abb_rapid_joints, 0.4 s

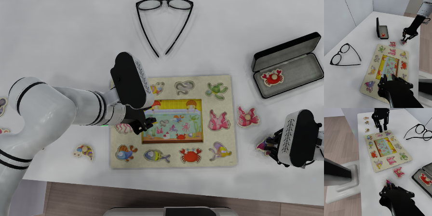R joints 16 74 -135 -92 -105 -46 130, 254 -216 32, 11 37 -92, 96 -28 0, 12. L joints -25 -118 102 93 141 84 -143, 315 65 83, 14 -40 -91, -94 -34 0, 26. Camera 151 2 852, 23 4 -97, 1 -100 -4
T_ROB_R: MoveAbsJ [16.4,73.9,-135.1,-91.9,-104.6,-45.5,130.3], vmax, fine, tool0;
T_ROB_R: g_MoveTo 12.1;
T_ROB_L: MoveAbsJ [-24.5,-117.7,101.8,92.7,141.1,84.2,-142.7], vmax, fine, tool0;
T_ROB_L: g_MoveTo 26.4;

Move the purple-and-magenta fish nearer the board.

T_ROB_R: MoveAbsJ [31.7,76.5,-135.7,-74.5,-86.4,-61.5,87.9], vmax, fine, tool0;
T_ROB_R: g_MoveTo 0.0;
T_ROB_L: g_MoveTo 24.7;
